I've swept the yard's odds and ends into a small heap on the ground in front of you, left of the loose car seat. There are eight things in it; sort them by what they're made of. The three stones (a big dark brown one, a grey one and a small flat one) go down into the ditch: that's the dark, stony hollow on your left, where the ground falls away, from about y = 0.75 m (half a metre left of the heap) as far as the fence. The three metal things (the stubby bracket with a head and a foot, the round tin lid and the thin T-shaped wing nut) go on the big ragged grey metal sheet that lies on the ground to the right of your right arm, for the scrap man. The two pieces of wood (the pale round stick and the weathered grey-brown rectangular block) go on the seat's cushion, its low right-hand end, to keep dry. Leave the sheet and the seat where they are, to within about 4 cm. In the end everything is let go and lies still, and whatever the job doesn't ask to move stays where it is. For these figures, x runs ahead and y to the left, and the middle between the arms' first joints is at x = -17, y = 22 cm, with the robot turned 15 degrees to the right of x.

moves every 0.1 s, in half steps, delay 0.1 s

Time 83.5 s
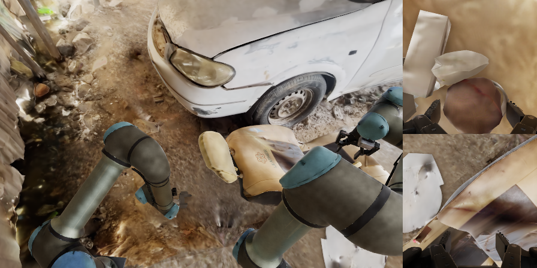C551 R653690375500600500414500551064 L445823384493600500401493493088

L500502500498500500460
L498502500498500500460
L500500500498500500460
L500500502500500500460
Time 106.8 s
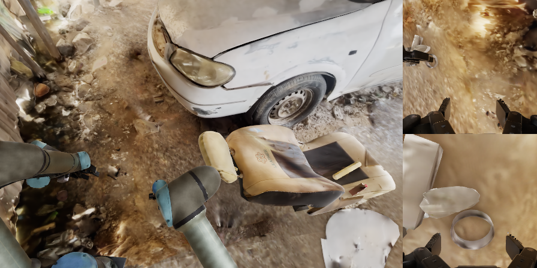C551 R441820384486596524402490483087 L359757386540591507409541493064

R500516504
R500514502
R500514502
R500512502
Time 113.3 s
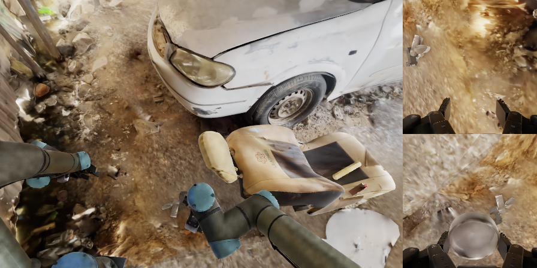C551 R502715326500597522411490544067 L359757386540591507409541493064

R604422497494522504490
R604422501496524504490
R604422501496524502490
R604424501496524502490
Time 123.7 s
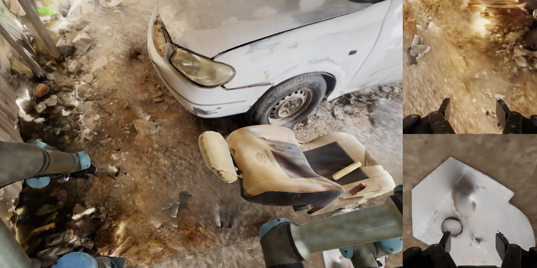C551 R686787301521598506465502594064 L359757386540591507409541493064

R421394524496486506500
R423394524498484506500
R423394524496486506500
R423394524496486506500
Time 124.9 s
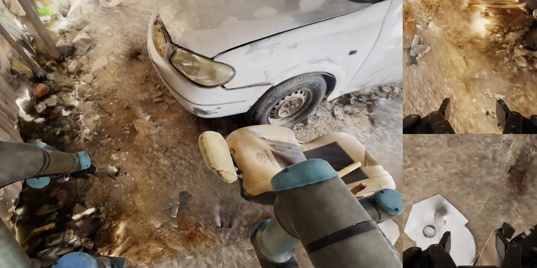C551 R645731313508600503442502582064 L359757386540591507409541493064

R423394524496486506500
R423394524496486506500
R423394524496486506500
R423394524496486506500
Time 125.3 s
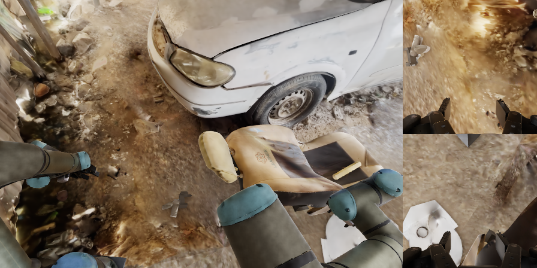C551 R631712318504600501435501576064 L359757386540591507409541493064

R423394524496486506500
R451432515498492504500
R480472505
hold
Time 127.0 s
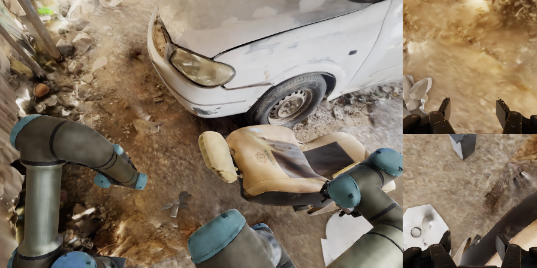C551 R620696321500600500430500571064 L417791388516598493424517563064

L651582430513572517500
L626568429513562515500
L599554435511552511500
L571540448508540508500
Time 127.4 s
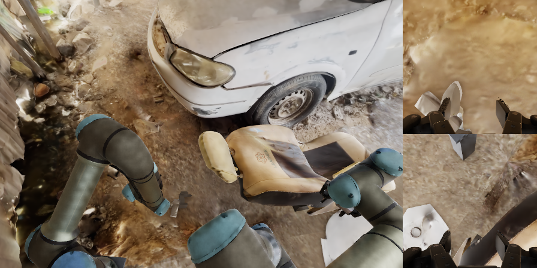C551 R620696321500600500430500571064 L443805376503600497457504590064

L542524466506526504500
L519510485502512502500
L504504496
hold
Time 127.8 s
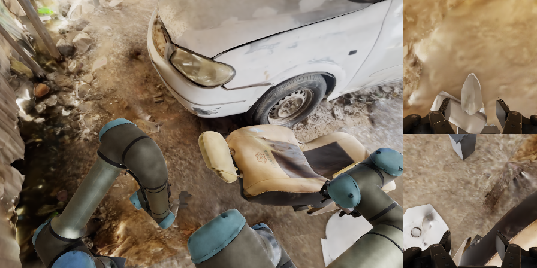C551 R620696321500600500430500571064 L451809370500600500471500596064

hold
hold
L498508500500502500492
L496518498500504500492
L494524498500506500492
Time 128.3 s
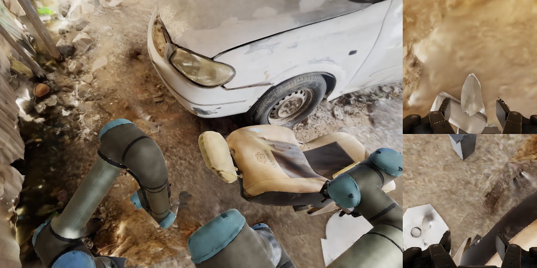C551 R620696321500600500430500571064 L451810370500600500472500596061

L496524498500506500500
L496520498500506500500
L496516498
L498514500
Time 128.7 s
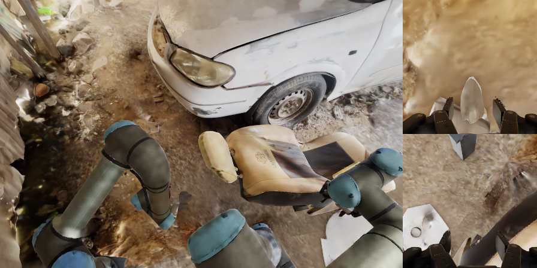C551 R620696321500600500430500571064 L450814370500600500476500597056

L500514500
L500514500
L500514500
L500512500
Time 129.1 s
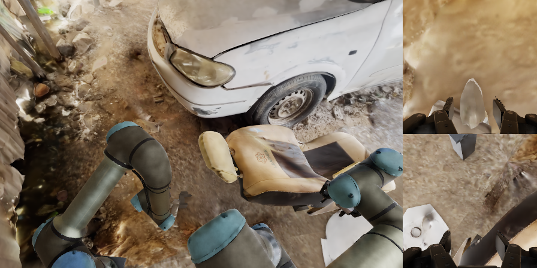C551 R620696321500600500430500571064 L450817370500600500476500597056

L500512500
L500510498
L500508500
L500508500
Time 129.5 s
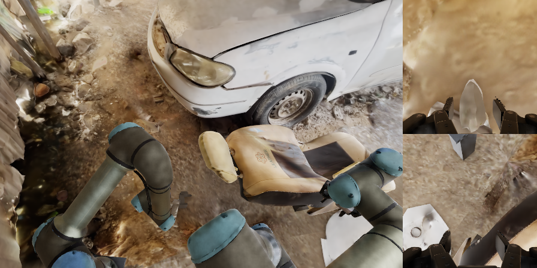C551 R620696321500600500430500571064 L450818370500600500476500597056

L500508500
L500508500
L500506500
L500506500
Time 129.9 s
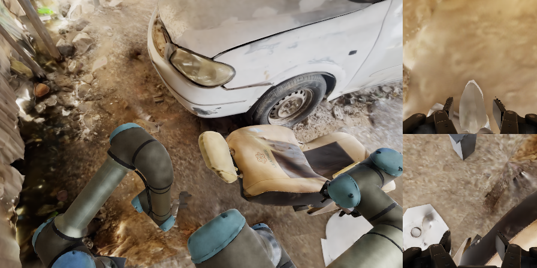C551 R620696321500600500430500571064 L450820370500600500476500597056

L500506498
L500506500
L500506500
L500506500
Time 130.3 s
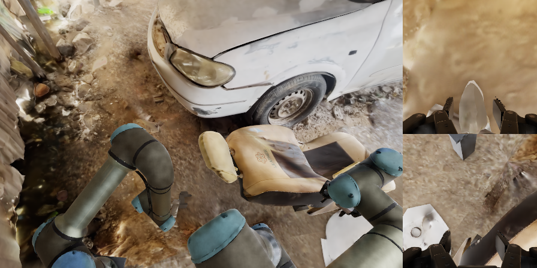C551 R620696321500600500430500571064 L450820370500600500476500597056

L500506498
L500506500
L500506500
L500504500500500500460
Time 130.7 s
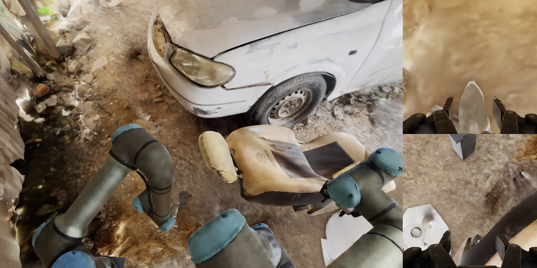C551 R620696321500600500430500571064 L450821370500600500476500597056

L500502500500500500460
L500500500500500500460
L500502500500500500460
L498496498500500500465
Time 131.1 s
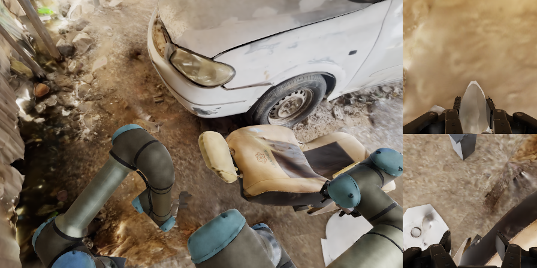C551 R620696321500600500430500571064 L450822370500600500476500597035

L500498500500500500466
L500500500
L500500500
L498498498500500500514
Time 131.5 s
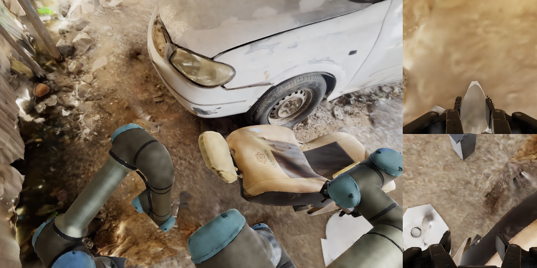C551 R620696321500600500430500571064 L450821370500600500476500597033

L498498498
hold
L502498502500500500496
L500498500500500500486
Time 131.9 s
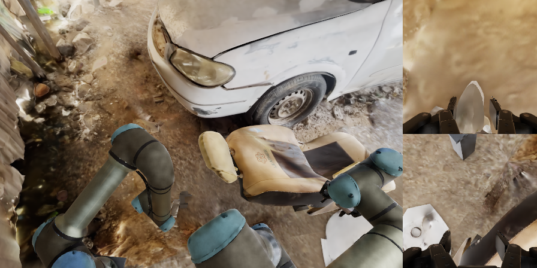C551 R620696321500600500430500571064 L449821370500600500476500597047

L500498500500500500486
hold
hold
hold
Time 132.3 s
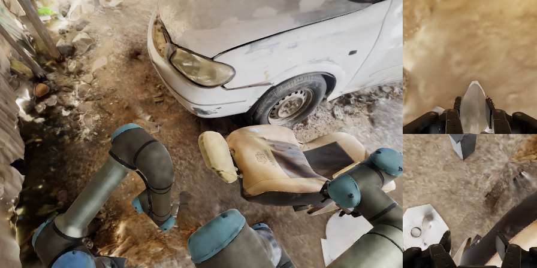C551 R620696321500600500430500571064 L449821370500600499476500597034

L500480500
L500460500
L496430500
L494416500
L478404503500492500500
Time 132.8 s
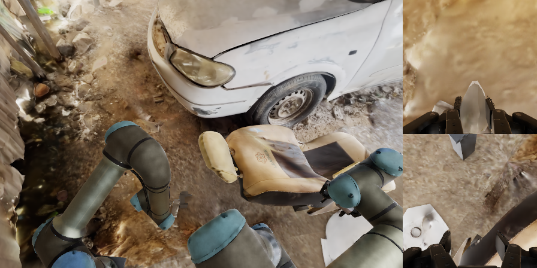C551 R620696321500600500430500571064 L449813370500600499476500597034

L466404506500484500500
L444406509500472500466
L432410510500464500466
L421414512500458500466
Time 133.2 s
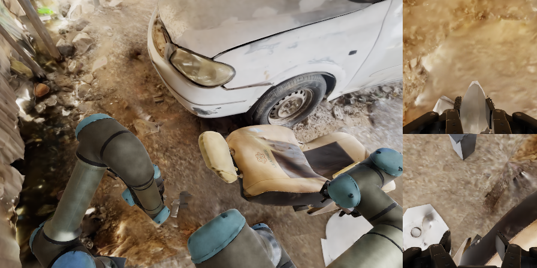C551 R620696321500600500430500571064 L442795371500600499465500594034

L419416512500456500490
L417416512500458500490
L416418510502458500490
L417418512502458500490
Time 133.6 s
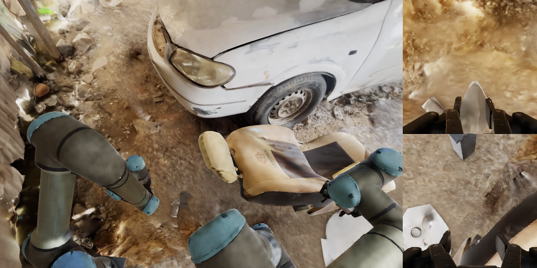C551 R620696321500600500430500571064 L427780373500600500441500581034

L419418512500458500490
L417416512500458500490
L419416512500458500490
L448446509500472500490
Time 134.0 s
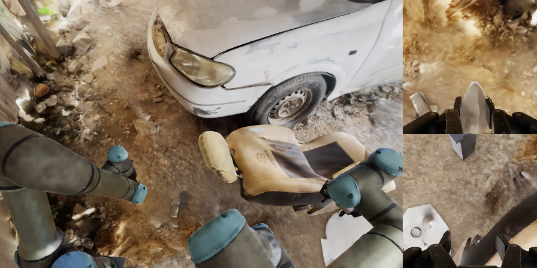C551 R620696321500600500430500571064 L412764375500600500422500562034

L478478505500488500490
hold
hold
hold
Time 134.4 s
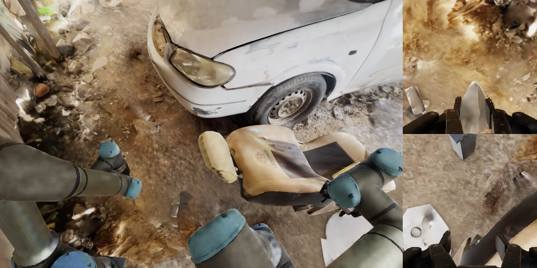C551 R620696321500600500430500571064 L407759376500600500417500555034

hold
L496504506500498500490
L484512529500488498490
L463526562502474496490
L435544596502460496490
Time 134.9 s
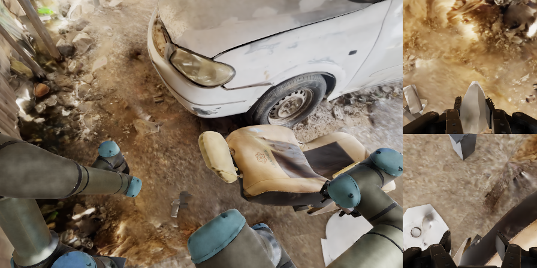C551 R620696321500600500430500571064 L405761379501600500414500552034

L404564615504448496490
L369584627504438494490
L332608625504430492490
L296632613504426492490
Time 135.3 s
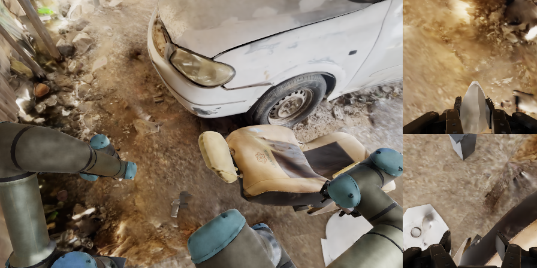C551 R620696321500600500430500571064 L387773400503600503402503521034

L266652590504422492490
L243670556506420492490
L333612523504448496490
L330618497504448496490
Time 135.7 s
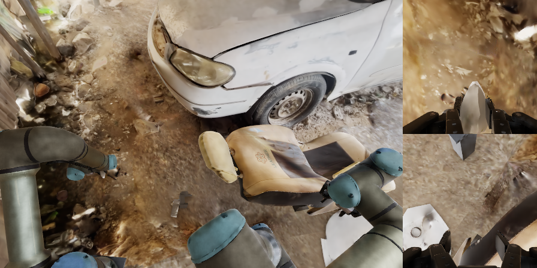C551 R620696321500600500430500571064 L345800415506600508404508473034

L310634476504444494490
L331620477504450494490
L349616454504456496490
L348622436504452496490
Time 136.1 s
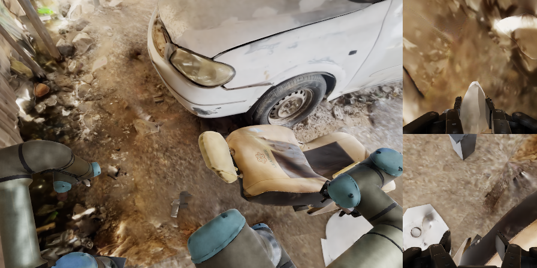C551 R620696321500600500430500571064 L315821412506599512417511446034

L307656406506440496490
L351630404504450496490
L394598419504464498490
L437562447502478498490
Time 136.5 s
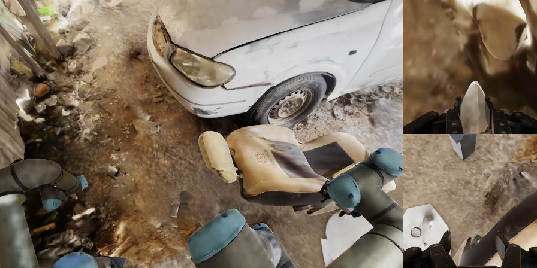C551 R620696321500600500430500571064 L287845396503599516438515423034

L475528477502490498490
L494506494
hold
hold
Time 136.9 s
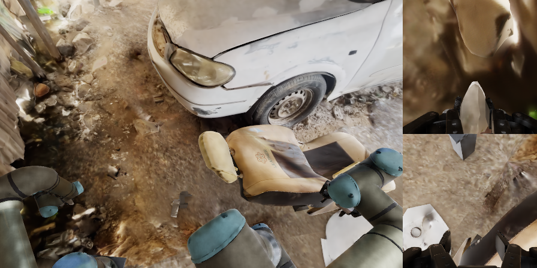C551 R620696321500600500430500571064 L281851392503598517444516419034

hold
L500502500
L500504500
L500506500
L500506500
L500506500
L500506500
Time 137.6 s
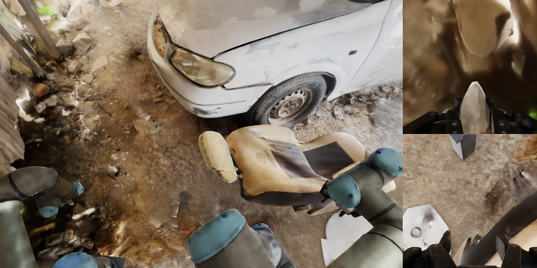C551 R620696321500600500430500571064 L281852392503598517444516419034

L500508500
L500506500
L500506500
L500506500
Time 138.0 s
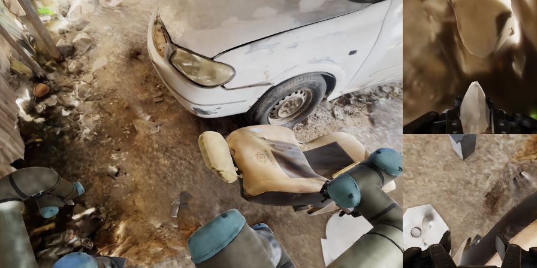C551 R620696321500600500430500571064 L281853392503598517444516419034

L498508500
L500506500
L500508500
L502508498
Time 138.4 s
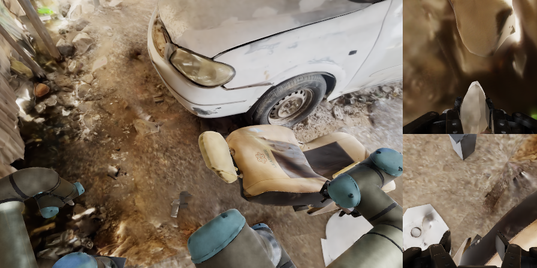C551 R620696321500600500430500571064 L281853392503598518444516419033

L502508498
L500500500
hold
hold
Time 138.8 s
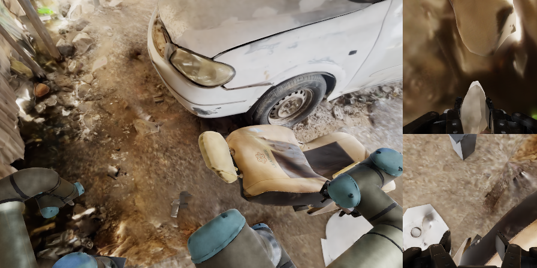C551 R620696321500600500430500571064 L281854392503598518444516419033

hold
L500500500500500500516
L500500500500500500516
L500500500500500500516
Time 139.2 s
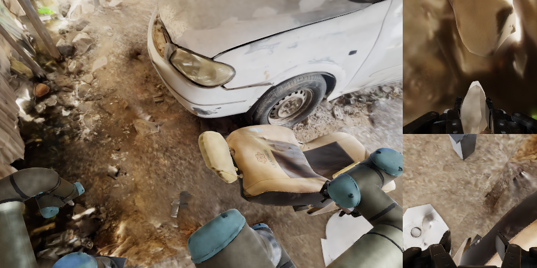C551 R620696321500600500430500571064 L281854392503598517444516419035

L500500500500500500511
hold
hold
hold
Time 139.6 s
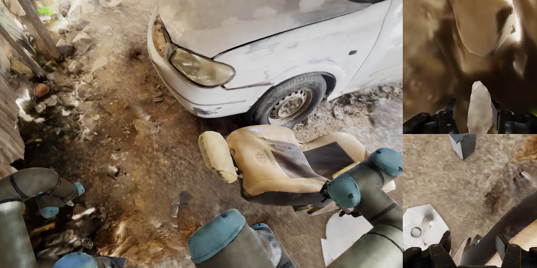C551 R620696321500600500430500571064 L281854392503598517444516419049

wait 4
L500480500
L500458498
L510428495502502500510
L518416493502506500510
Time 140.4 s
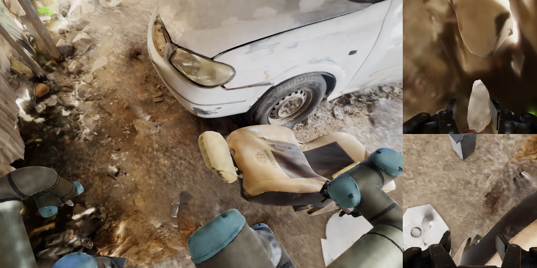C551 R620696321500600500430500571064 L281850391504598517444516419049

L546406494502514496509
L566406499502522494500
L582406498504528492500
L582408498504528494500
